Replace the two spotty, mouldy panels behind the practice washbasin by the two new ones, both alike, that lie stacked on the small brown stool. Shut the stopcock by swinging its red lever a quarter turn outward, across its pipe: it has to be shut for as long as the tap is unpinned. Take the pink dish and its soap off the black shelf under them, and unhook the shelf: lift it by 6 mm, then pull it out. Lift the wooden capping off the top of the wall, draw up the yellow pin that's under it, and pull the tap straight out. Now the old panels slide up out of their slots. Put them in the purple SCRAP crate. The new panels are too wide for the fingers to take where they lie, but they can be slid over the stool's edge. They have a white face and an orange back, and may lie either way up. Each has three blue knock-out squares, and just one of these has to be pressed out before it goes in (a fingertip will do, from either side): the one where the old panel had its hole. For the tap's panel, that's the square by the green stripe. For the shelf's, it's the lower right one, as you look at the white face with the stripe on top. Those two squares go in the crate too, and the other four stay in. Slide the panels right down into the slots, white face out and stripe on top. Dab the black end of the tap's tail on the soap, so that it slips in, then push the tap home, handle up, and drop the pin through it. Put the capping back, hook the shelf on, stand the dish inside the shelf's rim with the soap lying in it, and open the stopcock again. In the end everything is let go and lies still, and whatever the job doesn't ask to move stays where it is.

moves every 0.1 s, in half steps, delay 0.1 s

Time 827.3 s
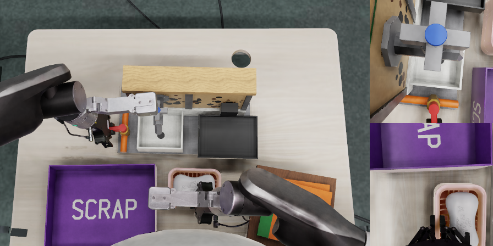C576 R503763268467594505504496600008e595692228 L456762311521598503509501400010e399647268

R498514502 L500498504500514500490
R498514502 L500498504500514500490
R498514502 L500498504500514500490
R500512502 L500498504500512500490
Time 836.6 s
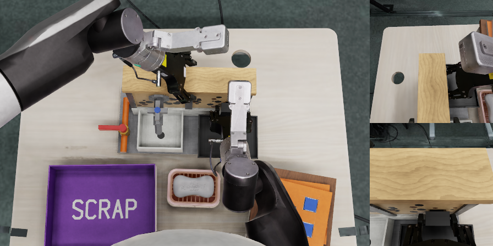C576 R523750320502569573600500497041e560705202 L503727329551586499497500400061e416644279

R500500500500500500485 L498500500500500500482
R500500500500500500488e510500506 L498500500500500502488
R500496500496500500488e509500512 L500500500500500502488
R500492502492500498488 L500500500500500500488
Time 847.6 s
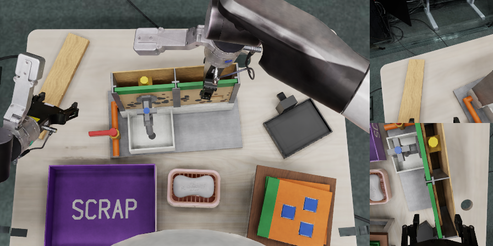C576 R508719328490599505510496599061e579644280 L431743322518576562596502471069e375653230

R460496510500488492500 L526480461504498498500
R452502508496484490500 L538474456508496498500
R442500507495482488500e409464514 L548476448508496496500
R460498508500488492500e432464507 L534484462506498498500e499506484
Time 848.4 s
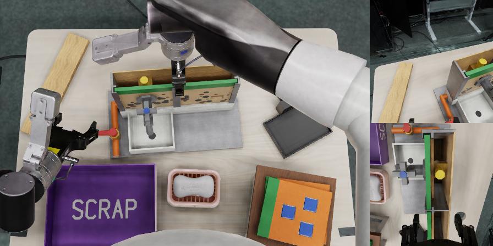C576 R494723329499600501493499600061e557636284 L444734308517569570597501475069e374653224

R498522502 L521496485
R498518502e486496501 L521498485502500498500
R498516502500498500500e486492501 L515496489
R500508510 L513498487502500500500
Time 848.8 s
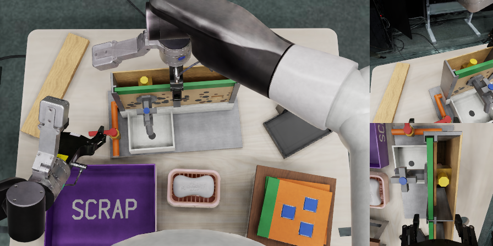C576 R494727329500600500493500600061e555638284 L448733306517568572597501477069e374655224

R498510508 L513498489
R496512504 L513498487502500498500
R498510502 L510498492
R500504502 L504502494
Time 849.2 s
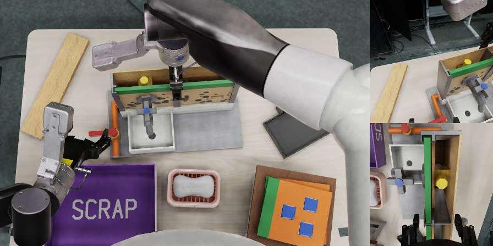C576 R493729329500600500493500600061e553638284 L450733305517566573597500477069e375656224

hold
hold
R502502504
R502502504
hold
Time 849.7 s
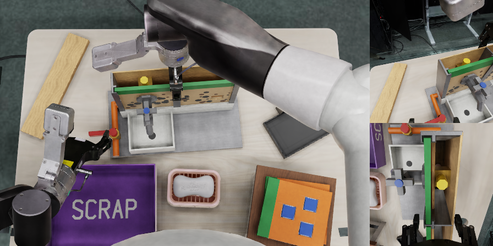C576 R493729329500600500493500600061e553638284 L450733304517566573597500477069e375656224

hold
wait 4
R498498500500500498475
R500498500500500498475
R500500500500500500483
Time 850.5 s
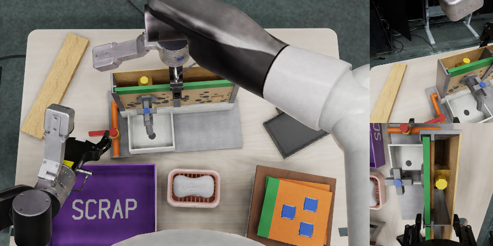C576 R493729330500600501493499600048e553638284 L450733304517566573597500477069e375656224

R500498500500500500489
R506498498500502500489
R510498498500504500489
R516498497498506500490
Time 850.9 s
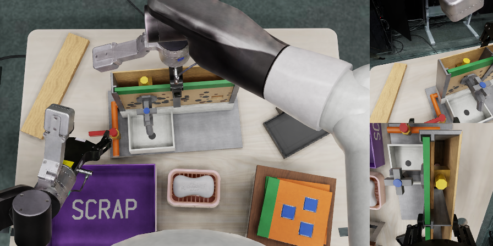C576 R494729330500600501493499600048e554638284 L450733304517566573597500477069e375656224

R520498497498508498490
R520498497500508498490
R520498499500508500490
R522498501500508500490
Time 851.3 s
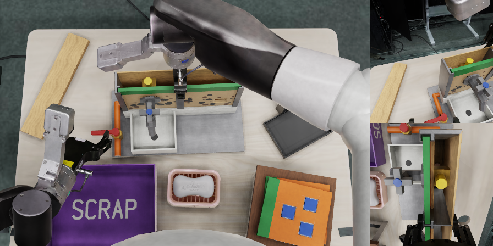C576 R496729329500600501496499600048e557638284 L450733304517566573597500477069e375656224

R524498501500510498490e514488499
R524498501500510498490e512486499
R526498501500508498490
R520498503
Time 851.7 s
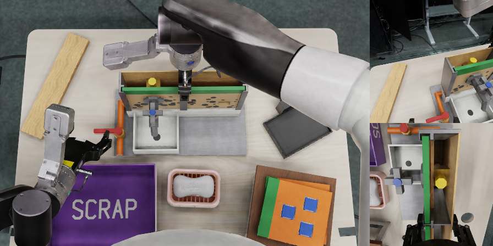C576 R499729328499600500501500600048e559637284 L450733304517566573597500477069e375656224

R514498505
R510498506
R510498506
R510498506
R510498506
R510498506
R510498506
R510498506
R510498506
R510498506
R510498506
R510498506
R510498506500504498514
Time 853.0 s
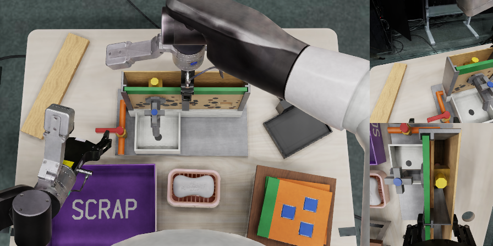C576 R499729328499600500501500600048e560637284 L450733304517566573597500477069e375656224

R510498506500504498509
R506498504500502498506
hold
R496472498500498498500
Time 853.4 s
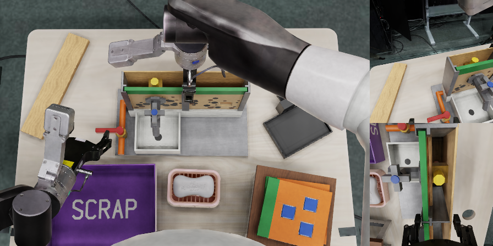C576 R500729328500600500502500600057e561636284 L450733304517566573597500477069e375656224

R492446496500496500500
R486446501504482500500
R486460503504470498500
R486478503504464496500
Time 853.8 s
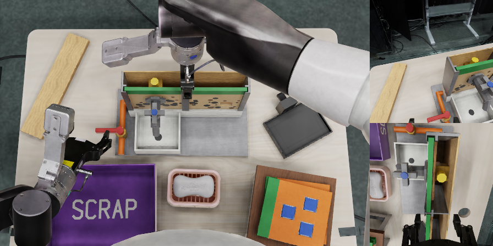C576 R498721328500600501490499600057e560631284 L450733304517566573597500477069e375656224

R486488505504462496500
R486494503502462496500
R486496503502462496500
R486498503504462498500
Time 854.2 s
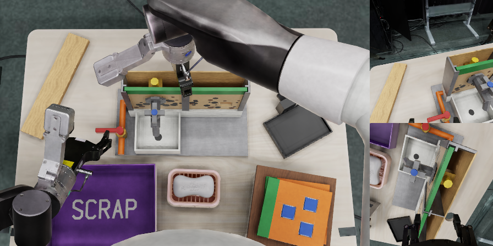C576 R495719328502600503462498593057e556627284 L450733304517566573597500477069e375656224

R486498503504464498500e480480497
R486496501502464496500e476480497
R486494505504462496500
R486496505504462496500
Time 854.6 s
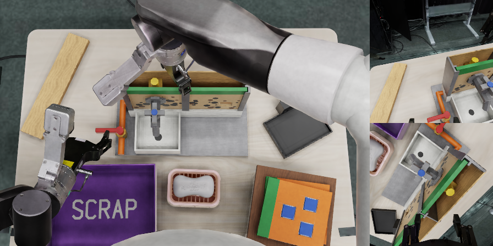C576 R492719328502600505438497578057e552625284 L450733304517566573597500477069e375656224

R486498503504464496500
R484496503502464498500
R486496503502462498500
R486498505504462496500
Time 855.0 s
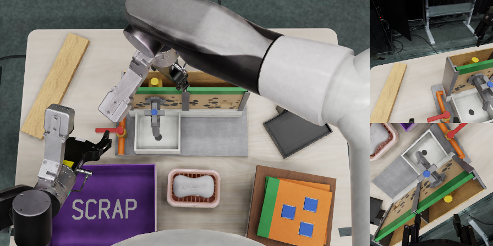C576 R489719328502600507419497558057e550624284 L450733304517566573597500477069e375656224

R484498503504462496500
R484496503504464498500
R486496505504464498500
R486498503502462498500
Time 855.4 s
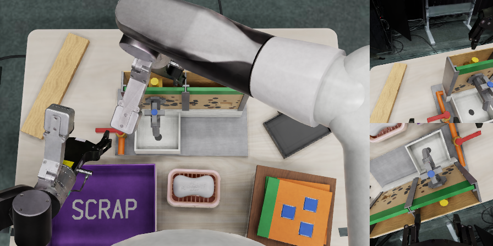C576 R486719329501599510406498533057e547623283 L450733304517566573597500477069e375656224

R484500503502462496500
R484506505504464496500
R484512503504464498500
R492526500502478498500e498526502
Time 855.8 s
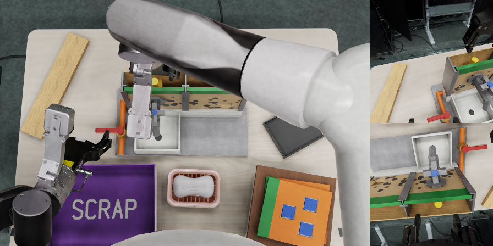C576 R483720329500599512400499505057e545625283 L450733304517566573597500477069e375656224

R498536498500492498500e500536504
R498538494
R498528498
R498522498
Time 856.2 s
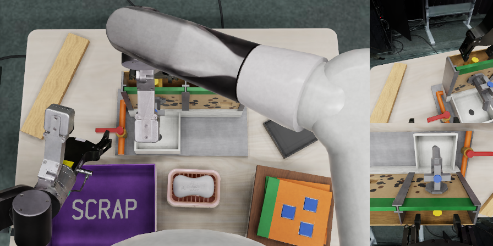C576 R482726329500599512400500502057e544629283 L450733304517566573597500477069e375656224

R500518498
R500516500e506524502
R500516502500498500500e506526502
R498518498
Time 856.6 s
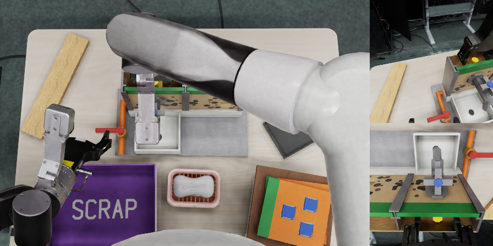C576 R482730329500599512400500501057e544632284 L450733304517566573597500477069e375656224

R498514500
R498508500
hold
hold
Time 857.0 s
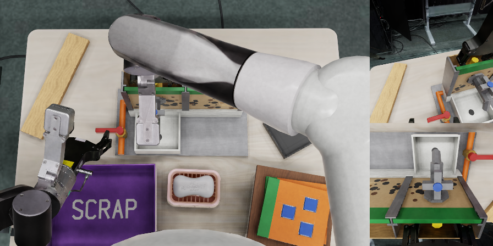C576 R482732329500599512400500501057e544635284 L450733304517566573597500477069e375656224

hold
R500500500502500500460 L502500500500498500465
R500498500502500500460 L502500500500498500465
R502498500500500500462 L502500500500500500476
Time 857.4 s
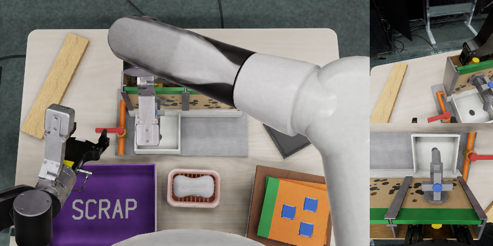C576 R482732329500599512400500500026e544635284 L450733304517566573597501477041e375656224

R502496504500500500480 L500500500500500500493
R502498502500500500491
R502498502500500500491
R502498502500502500491
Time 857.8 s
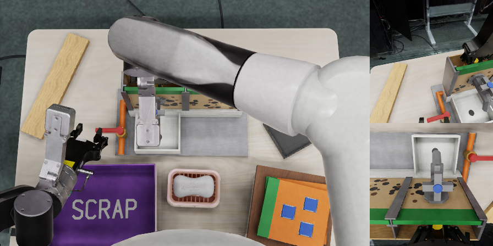C576 R482732329500599512400500500016e544633284 L450733304517566573597501477035e375656224

hold
R502476504
R502454504
R500434504
R500424504
R500432506
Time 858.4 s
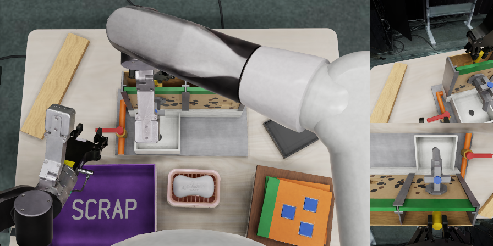C576 R482721329500599511400500501016e546629284 L450733304517566573597501477035e375656224

R517442521
R536446532500502500490
R531460529
R540480530502506502490 L524500493498496500500
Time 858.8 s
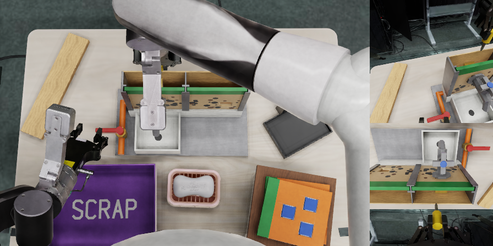C576 R487711333500599512400500501016e550624284 L450733304517566573597501477035e376658225

R554494531502506500490 L549500488496490500500
R549496528 L551500485498494498500
R541496516500504500490 L558500489498494498500
R547496510 L564502491496488500500
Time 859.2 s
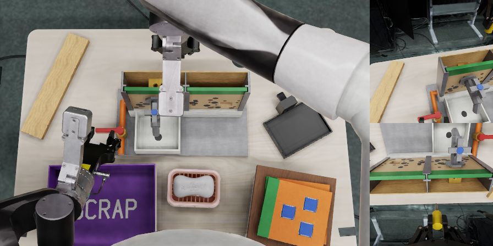C576 R495711337501599512400500504016e555623284 L457733303512567573599501483035e380665228

R557496511500504500490e536476494 L582502490496488498500
R538496506e520476495 L556504493498494498500
R538494506502504500490 L554506503498494498500e554556507
R546496502 L559508513496488500500e575570510
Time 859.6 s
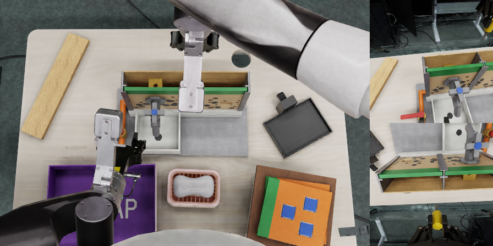C576 R503711338501599512400500506016e560620283 L469733301506569573600501491035e391677234

R558496505502506500490 L577506514496486496500
R538496504 L553504509498492498500
R542496502500504500490 L535514518500496500500
R550496502e530480491 L521524527500496500500e540528494
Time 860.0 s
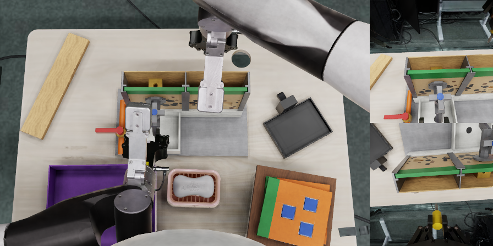C576 R512711339501599512400500508016e567618282 L481735304501570571600501498035e404688236

R554496503500506500490e531480488 L521526527500496500500e539528488
R532494504 L511518511
R526496503 L504510510
R526498501 L498508510
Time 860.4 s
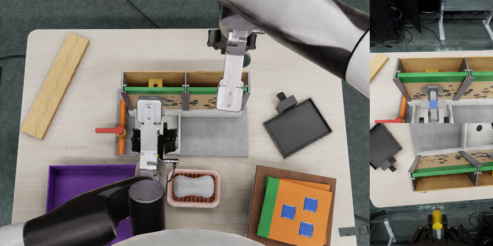C576 R521711339501599512401500510016e573616280 L484739308499570571600501500035e410693235

R528498503 L498506510e509510484
R522496501502502500490 L499504512e511514479
R518496501 L500508504
R516496501 L498506504
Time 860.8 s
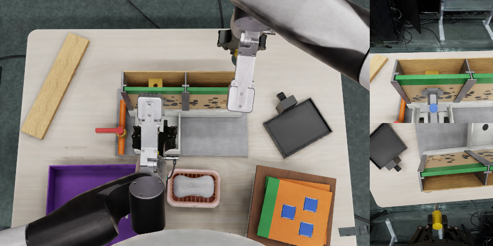C576 R525711339501599512401500511016e576616279 L484740309499570571600501500035e411694233

R516498501500502500490 L500506506
R518498501 L498506508e511510483
R514496501 L498502508e513512477
R508496502 L500504500
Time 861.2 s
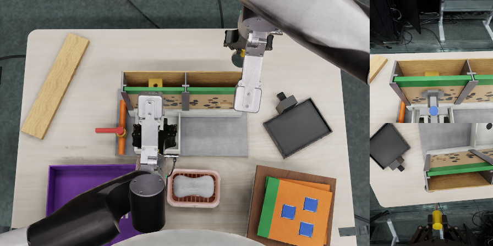C576 R528711339501599512401500512016e578615279 L484741310499570571600501500035e412695231

R502496502
hold
hold
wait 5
L500500500500500500474
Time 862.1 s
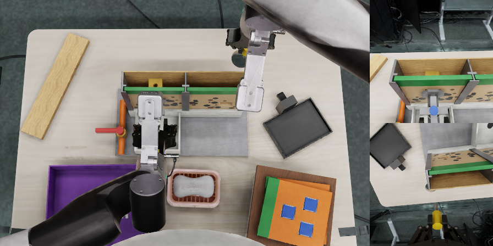C576 R529710339501599512401500512016e578615278 L484741310499570571600501500035e413696230

L500500500500500500474
L500500500500500500483
L500500500500500500489e506504490
L499500484500500500489e505508476
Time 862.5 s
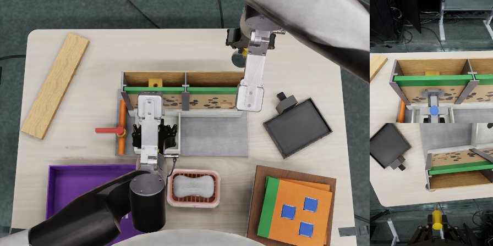C576 R529710339501599512401500512016e578615278 L484741310499570571600501500020e413696229

L501500470498500498489
L500500462
L500500462
L500500460e506510450
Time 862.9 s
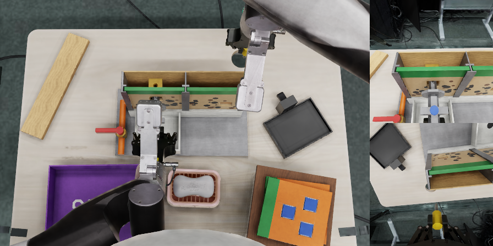C576 R529710339501599512401500512016e578615278 L484741304500571571600500500020e413697223

L498500460e509512441
L494502456
L486498457
L459492474e472488449
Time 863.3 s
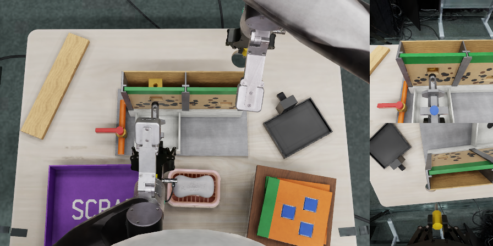C576 R529710339501599512401500512016e578615278 L482741296500570571600500500020e411697214

L435490489e459480448
L436490495
L436490497
L432488499
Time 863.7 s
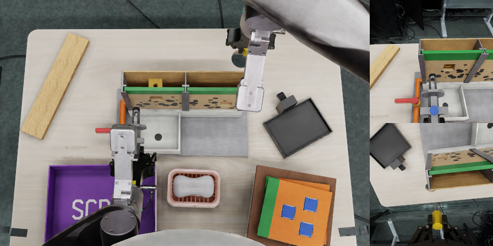C576 R529710339501599512401500512016e578615278 L471739295500571571600500500020e404693207

L432488501e456466468
R480502501 L434492509498500500490e465470472
R460502500 L431496515496500500490
R454502498500496500490 L433494521496498502490
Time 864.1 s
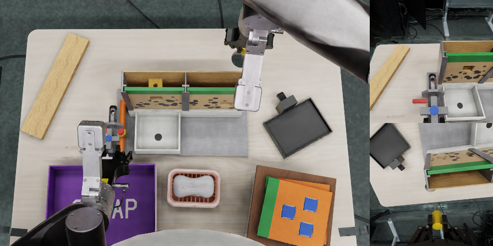C576 R525710339501599512401500512016e575615279 L457737297501572570600499499020e395686204

R444502499 L448502535494498502490
R432502499500496500490 L458508548492500500490
R424504498500494500490 L459508556492500502490
R424504498500494500490 L463510560492498502490
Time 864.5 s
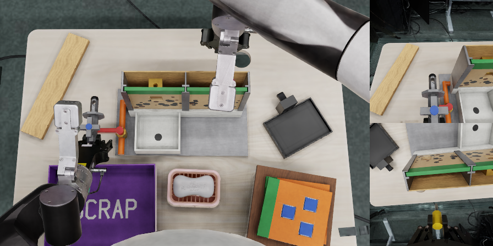C576 R513710339501599512400500509016e567617281 L448739304500576564600500499020e392684208

R422504498500494500490 L471514563492498500490
R424504496500494500490 L475512565492500498490
R425504486500494500490 L475518561492500500490
R425504478498494500490 L473524561494498500490e522516539
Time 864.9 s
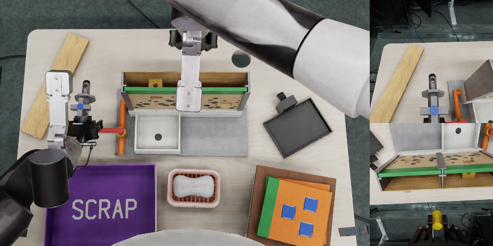C576 R499710338501599513400501506016e556619283 L443744316500581559600501499020e394685216

R427504476498494502490 L479530555492498498490e522514539
R434512467500494502490 L482542545494498500490
R444518461 L488552533
R450518458500494500490 L493554520496500500490
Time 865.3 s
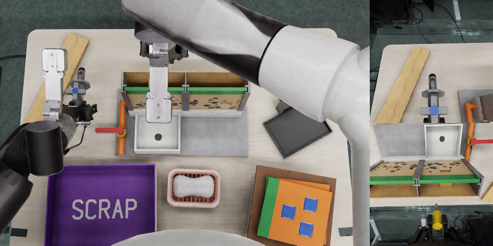C576 R486712332500599513400500503016e548620283 L439753324500583555600500500020e397687222

R469512473 L495530512
R488520491 L498522508
R496528498 L502526504
R498530498 L502530500
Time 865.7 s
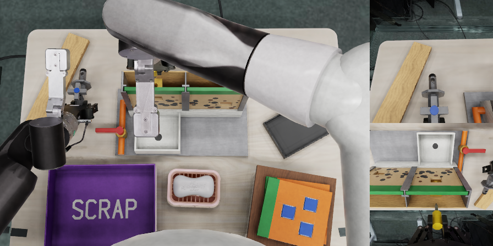C576 R483716329500599513400500500016e546622283 L438760326500584554600500500020e399688225

R498524498 L502522502
R498520498 L500518502
R498518498e502524504 L500514504
R498516500e502524504 L500512502
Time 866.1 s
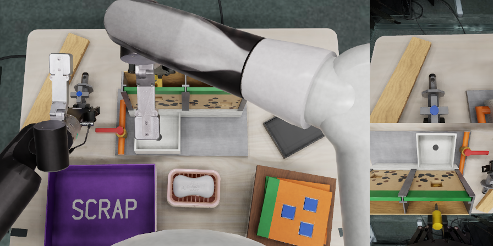C576 R483719329501599513400501500016e545624283 L438764326500584554600500500020e400689225

R496518496 L502512502
R498516498 L502512502
R498512498 L502510502
R498508500 L500502504
